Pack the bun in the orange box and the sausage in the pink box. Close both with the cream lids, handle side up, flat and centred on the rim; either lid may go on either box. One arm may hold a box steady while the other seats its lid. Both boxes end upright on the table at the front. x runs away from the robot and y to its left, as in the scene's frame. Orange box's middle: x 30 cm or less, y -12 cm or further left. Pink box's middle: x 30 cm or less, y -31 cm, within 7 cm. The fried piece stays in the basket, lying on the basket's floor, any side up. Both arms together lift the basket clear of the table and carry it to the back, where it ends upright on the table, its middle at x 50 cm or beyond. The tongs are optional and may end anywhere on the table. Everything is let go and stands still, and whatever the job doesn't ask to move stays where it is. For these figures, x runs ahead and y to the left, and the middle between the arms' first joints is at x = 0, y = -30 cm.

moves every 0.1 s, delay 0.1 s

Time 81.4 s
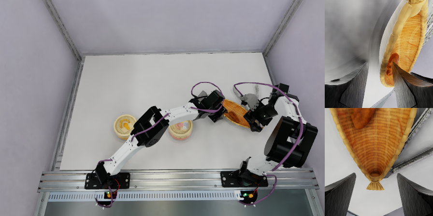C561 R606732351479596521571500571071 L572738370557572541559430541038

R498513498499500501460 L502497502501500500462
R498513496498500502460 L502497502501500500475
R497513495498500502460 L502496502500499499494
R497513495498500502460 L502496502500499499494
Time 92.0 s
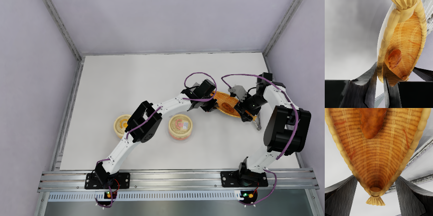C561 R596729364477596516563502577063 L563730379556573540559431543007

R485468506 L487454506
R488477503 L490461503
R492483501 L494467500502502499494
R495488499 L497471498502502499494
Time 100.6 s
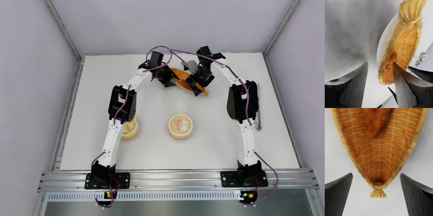C561 R544734405475596516566505575084 L513736424558571539558430541042

R509516509502501496500 L501506500
R510517509502501496500 L501506500
R510517509502501496500 L501505500
R511508509502501496500 L496495496
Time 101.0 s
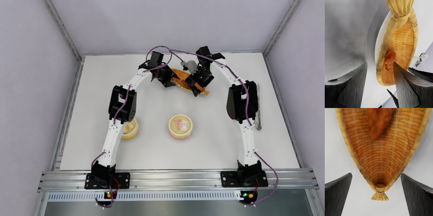C561 R543734405475595516566505575084 L513737424558571539558430541042

R511499509502501495500 L491486493
R511486509502501495500 L485476489
R511476509503501495500 L482461486501503499500
R513472504502501495500 L477448483502503499500
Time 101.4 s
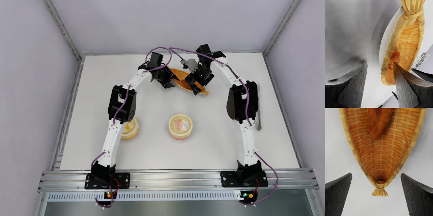C561 R543729406474595517566504575084 L512738422557573538559431543042

R516474496499501494500 L475437483503503498500
R519475485498501494500 L471434476503504498500
R521473478499501494500 L468437470503504498500
R522489476500501494500 L473466466501505498500
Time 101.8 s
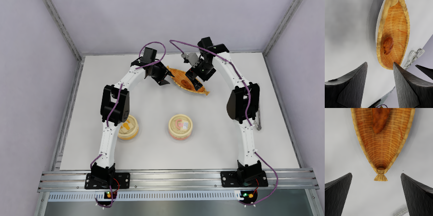C561 R544719403474595517566505575084 L503722418556572541559431542042

R521500478501501495500 L480491468500505498500
R518507490503501495500 L492502478500506498500
R513511504504501496500 L500502488501506497500
R510510514506501496500 L503491496503506496500
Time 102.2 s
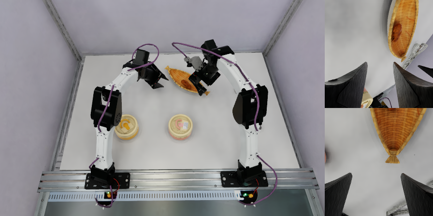C561 R546716394475596513566507574084 L497723410555574538560433545042

R510508514505501496500 L504487498504505496500
R511509512505501496500 L503488496503505496500
R511509511504501496500 L503489495502505497500
R511509511504501496500 L502489495502505497500
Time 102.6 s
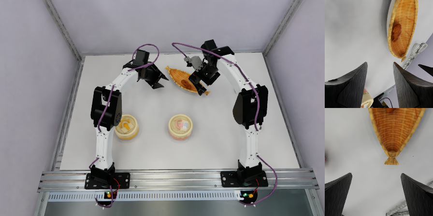C561 R546716395475596515566506575084 L497722411556573539559432543042

R511507510504501496500 L502489495502505497500
R511507511504501496500 L502489495502505497500
R511508510504501496500 L502489495502505497500
R512507510504501496500 L503489495502505497500
R512508511504501495500 L503489495502505497500
R512507510504501495500 L502489496501504497500
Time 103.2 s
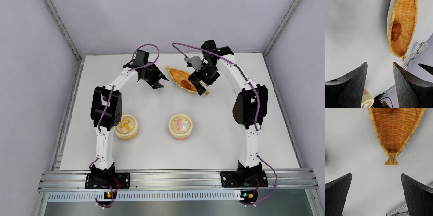C561 R546716395475596515566506575084 L497722411556573539560432542042

R512507510504501495500 L501490496501503497500
R512507510504501495500 L501490496501503497500
R512507510504501495500 L501490497501503498500
R512507510504501495500 L501490497501503498500
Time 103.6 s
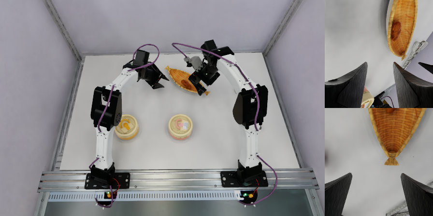C561 R546716395475596515566506575084 L497722411557573538559431542042

R512507510504501495500 L500490497502502498500
R510505508503501496500 L501490497502502498500
R508503506502500497500 L500490497501502498500
R506501505 L501489497502502498500
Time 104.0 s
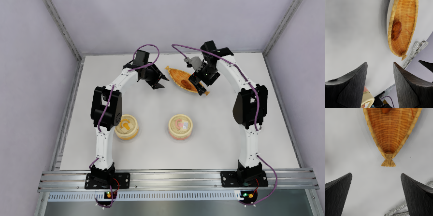C561 R547718397477596517567503574084 L497723410557573538559431542042

R506502504 L501488498502502498500
R506501503 L501489498502502498500
R506501503 L501488498502502498500
R506501503 L501488498502502498500
R506501503 L501488498502502498500
R506501503 L501488498502502498500
R505501503 L500488498502502498500
R504501503 L501489498502502498500
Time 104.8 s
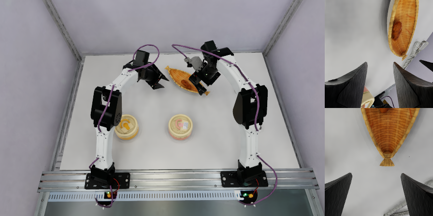C561 R548718397478596517567502574084 L497722410557573538559431542042

R502501502 L500490498501502498500
L500492498
L500493499
L500494499
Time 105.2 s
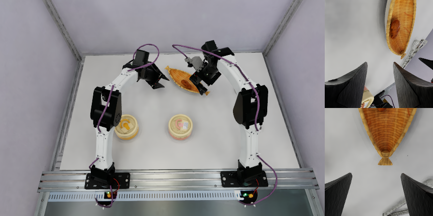C561 R549718397479596517567501574084 L498721410558572538559431541042

L500494499
L500494499
L500494499
L499494499
L499494499
L499494499
L500494499
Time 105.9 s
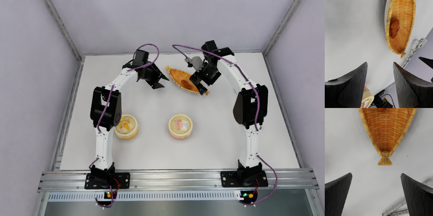C561 R549718397479596517567501575084 L498721410559572538559430541042

L500494499
L500495499
L500495499
L500495499
L500495499
L500495499
L500495499
L500495499
R500502500 L500496499
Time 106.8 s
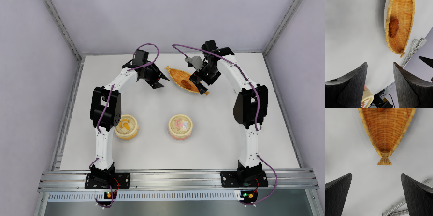C561 R549718398479596518567501575084 L498721410559571538559430540042

L500497499
R500502500 L500497499
L500497499
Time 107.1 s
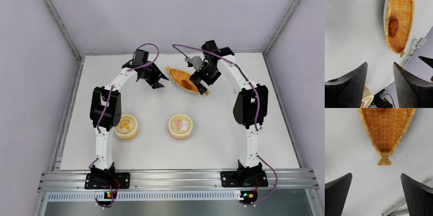C561 R549718398479596518567501574084 L498720410559571538559430540042

done
